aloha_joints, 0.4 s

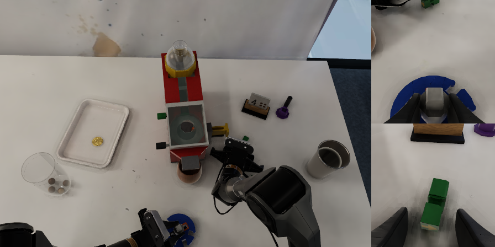R joints 34 122 -43 70 -52 -19, 395 -200 13, 81 -32 -50, -36 -93 2, 44. L joints -77 97 -13 -17 -48 2, 130 -1 53, 42 -73 -54, -86 -50 0, 26. Camera -5 -18 854, 50 0 -86, 2 -100 1
[-1.340, 1.687, -0.232, -0.300, -0.835, 0.042, 0.26, 0.587, 2.131, -0.758, 1.215, -0.911, -0.327, 0.45]

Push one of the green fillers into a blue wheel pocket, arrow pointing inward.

[-1.340, 1.687, -0.232, -0.300, -0.835, 0.042, 0.16, 0.586, 2.131, -0.761, 1.212, -0.906, -0.324, 0.40]
